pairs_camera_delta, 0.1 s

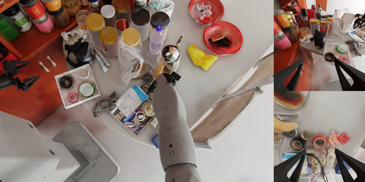R 120 22 998, 7 22 97, 76 61 -20, 81. L -473 -93 959, 74 -42 52, 60 76 -24, 89. Camera 1040, 0 -30 -95

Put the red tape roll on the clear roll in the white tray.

R: position x=-3 y=+7 z=+19 rotation rx=+0.0 ry=-0.1 rz=+0.4 grip=+1 | L: position x=+0 y=+0 z=+0
